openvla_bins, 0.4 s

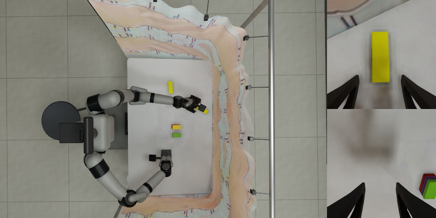R 19 310 1885, 2 1 100, -1 -100 1, 44. L 233 -16 1952, 51 26 82, -46 89 0, 59. Camera 1991, -1 -1 -100

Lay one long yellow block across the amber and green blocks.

128 128 128 128 128 128 126 141 134 146 128 129 125 161
